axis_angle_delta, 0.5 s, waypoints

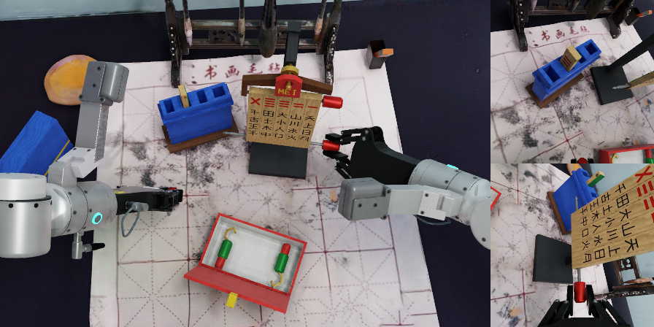R 505 -95 99, 62 62 -48, 69 -15 71, 15. L 456 139 73, 35 -51 -78, -34 -85 40, 13. Camera 164 52 808, 41 -3 -91, -6 -100 0

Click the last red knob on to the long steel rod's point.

right position: 0.0 0.0 0.0; gripper: 0.0
left position: 3.1 -1.4 1.3; rotation: -0.51 0.02 0.86 33.7; gripper: 0.0
